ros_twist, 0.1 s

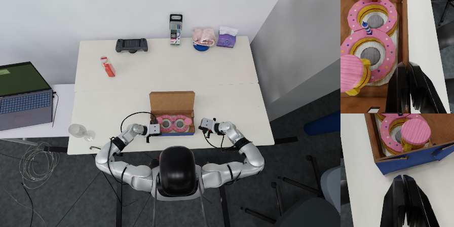R 246 -150 80, 20 67 -71, 96 -29 0, 0. L 226 74 72, -3 -72 -70, -100 2 2, 3. Camera 34 27 1016, 31 -1 -95, -4 -100 0

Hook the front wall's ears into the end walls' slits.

right_twist: {linear: {x: 0.007, y: 0.018, z: 0.148}, angular: {x: 0.00, y: 0.00, z: 0.00}}
right_gripper: {position: 0.000}
left_twist: {linear: {x: 0.000, y: 0.000, z: 0.000}, angular: {x: 0.00, y: 0.00, z: 0.00}}
left_gripper: {position: 0.000}
